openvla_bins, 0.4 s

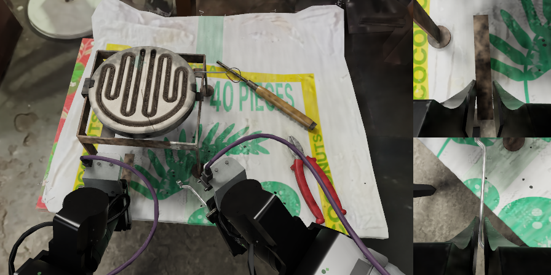R 28 154 540, -48 -10 87, 78 -51 36, 6. L -178 120 606, 5 -47 88, 100 8 -2, 21. Camera 646, 2 -44 -90

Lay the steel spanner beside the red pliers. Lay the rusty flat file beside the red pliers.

166 115 121 123 132 131 0 141 127 122 114 130 143 0
